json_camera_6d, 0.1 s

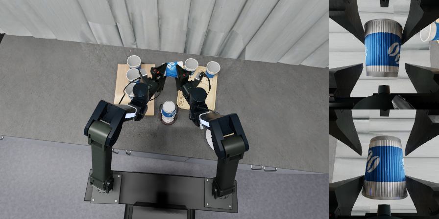R 57 -179 853, -44 -85 29, 0 -32 -95, 72. L 4 -183 855, 56 -78 28, -1 34 94, 82. Camera 1002, 1 -33 -94
{"right": {"position": [0.057, -0.179, 0.853], "rotation": [-0.897, 0.417, -0.145, 0.005, -0.320, -0.947], "gripper": 0.072}, "left": {"position": [0.004, -0.183, 0.855], "rotation": [0.827, 0.531, -0.185, -0.008, 0.339, 0.941], "gripper": 0.082}}

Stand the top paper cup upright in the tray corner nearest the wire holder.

{"right": {"position": [0.067, -0.176, 0.854], "rotation": [-0.883, 0.460, -0.093, -0.059, -0.304, -0.951], "gripper": 0.069}, "left": {"position": [-0.001, -0.176, 0.853], "rotation": [0.827, 0.531, -0.186, -0.006, 0.340, 0.941], "gripper": 0.084}}
